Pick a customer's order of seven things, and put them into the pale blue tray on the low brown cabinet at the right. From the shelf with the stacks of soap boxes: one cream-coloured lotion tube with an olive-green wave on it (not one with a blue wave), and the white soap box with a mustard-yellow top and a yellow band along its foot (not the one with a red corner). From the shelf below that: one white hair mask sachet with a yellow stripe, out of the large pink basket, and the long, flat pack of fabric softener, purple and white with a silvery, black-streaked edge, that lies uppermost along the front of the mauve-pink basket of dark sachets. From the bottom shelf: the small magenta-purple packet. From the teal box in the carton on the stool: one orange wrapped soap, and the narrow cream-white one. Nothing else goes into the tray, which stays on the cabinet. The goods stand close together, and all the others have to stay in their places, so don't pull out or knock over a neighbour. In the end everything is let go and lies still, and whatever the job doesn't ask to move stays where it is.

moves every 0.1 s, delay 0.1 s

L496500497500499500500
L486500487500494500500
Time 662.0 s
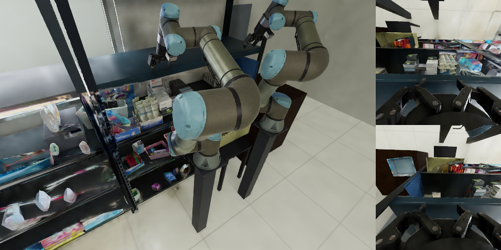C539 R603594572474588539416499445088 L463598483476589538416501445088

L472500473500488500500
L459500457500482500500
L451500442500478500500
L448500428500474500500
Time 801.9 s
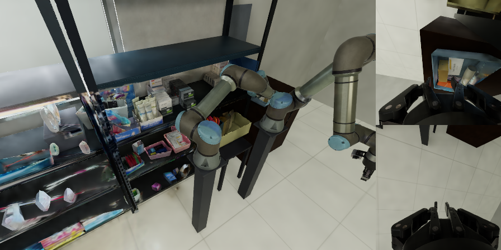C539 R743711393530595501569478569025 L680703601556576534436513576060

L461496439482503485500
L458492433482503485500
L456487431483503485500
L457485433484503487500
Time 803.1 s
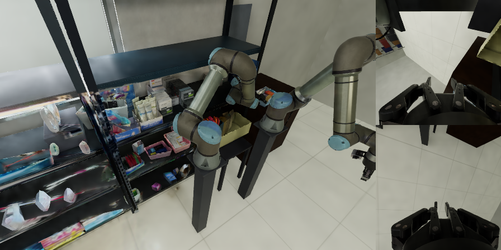C539 R743711393530595501569478569025 L652695556580559501454561565060

hold
L498509497
L492533489498500501500
L482568475496500503500
L470601458493500505500
L457622441492501506500
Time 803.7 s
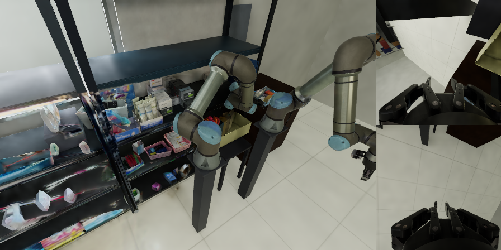C539 R743711393530595501569478569025 L648709550579561499453562563060

L444632424491501507500
L460586446494501505500
L452582436493501505500
L440584422492501506500
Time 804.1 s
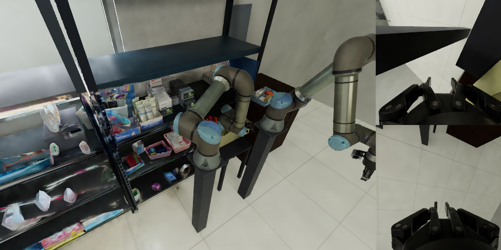C539 R743711393530595501569478569025 L632748528575566492449564558060

L446575428493501506500
L444561427493500506500
L437555418493501506500
L442549426493500505500
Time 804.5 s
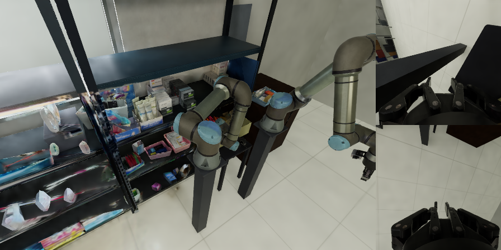C539 R743711393530595501569478569025 L612773502570570486445565553060

L447534432494501504500
L447526432494500504500
L434529414492501506500
L451516436494501505500
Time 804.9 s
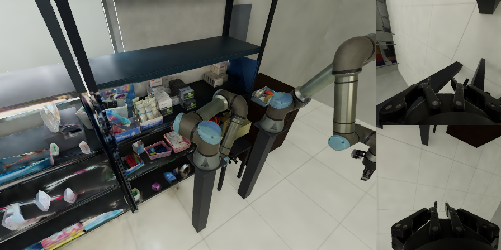C539 R743711393530595501569478569025 L590787474565573479442566548060

L469508460496501503500
L486503483
L496501495
hold
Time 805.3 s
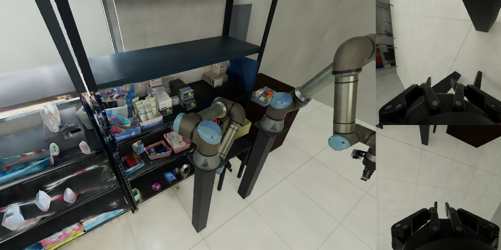C539 R743711393530595501569478569025 L580790460562574475440566545060

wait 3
L499505503501499501500
L497517513503496502500
L492534529507491504500
L486551544510487505500
L479563557513483506500
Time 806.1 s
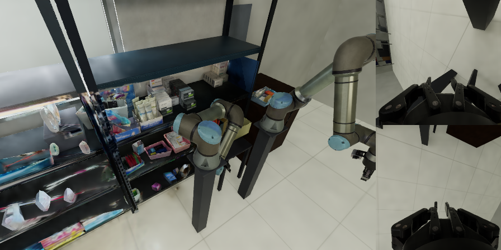C539 R743711393530595501569478569025 L578798466561577483435562545060

L472571566515479507500
L462573573517475508500
L452572575518472508500
L442567575519469507500
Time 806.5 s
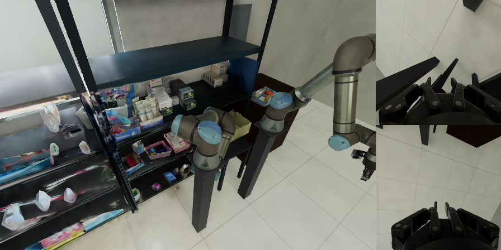C539 R743711393530595501569478569025 L567823490554583515419547535060

L434560570519467507500
L426550562519467506500
L422540552519467505500
L421530540518469504500
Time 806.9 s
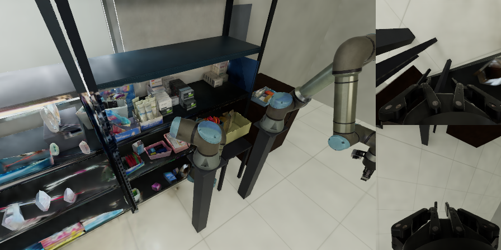C539 R743711393530595501569478569025 L543844515533578553406534509060

L425522529517470503500
L431514519514474502500
L441509511512478501500
L454504506509484501500
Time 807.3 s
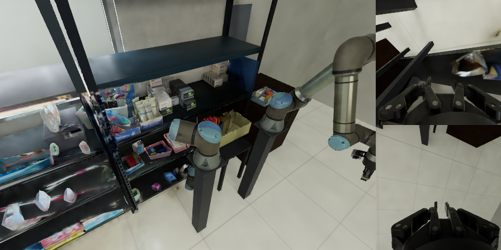C539 R743711393530595501569478569025 L517852525508566575407532482060

L471502502506490500500
L487500501503495500500
L497500500
hold
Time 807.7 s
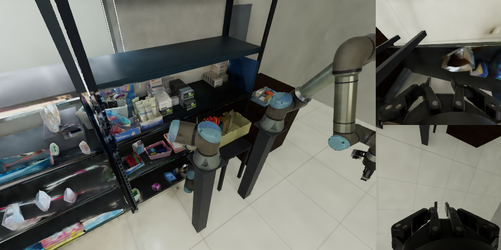C539 R743711393530595501569478569025 L507853526498561579410533473060

hold
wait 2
L490502499499498501500
L465507493495491502500
L431513482489483504500
